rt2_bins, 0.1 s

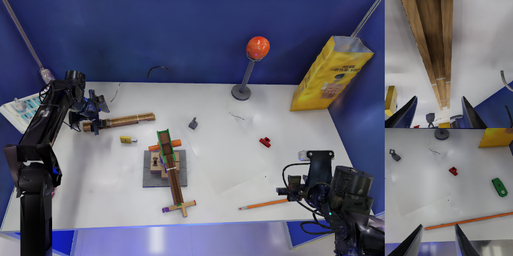R 234 -326 246, 70 0 -72, 0 -100 0, 37. L 552 218 57, 24 -39 -89, 97 18 19, 50. Camera -2 9 853, 54 -10 -84, -6 -99 8

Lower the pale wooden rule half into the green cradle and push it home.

0 128 128 128 128 128 128 147 129 125 123 128 130 128 107
